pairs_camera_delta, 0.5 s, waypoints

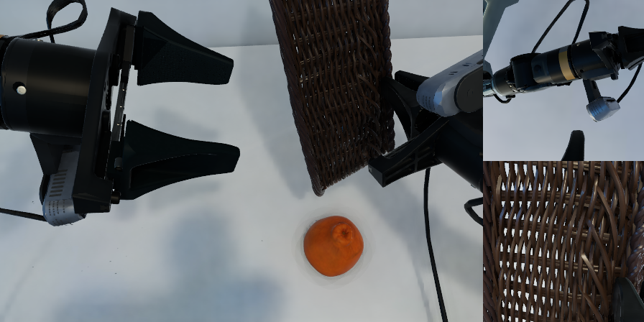R 152 -71 395, -42 -59 69, 87 -49 12, 8. L -18 -34 282, 97 10 24, -6 -82 57, 75. Camera 611, -4 -51 -86

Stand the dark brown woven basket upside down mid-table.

R: position x=-22 y=+10 z=+26 rotation rx=+1.6 ry=+9.3 rz=-8.8 grip=-8 | L: position x=-17 y=-11 z=+22 rotation rx=+22.5 ry=-8.2 rz=+5.3 grip=+1
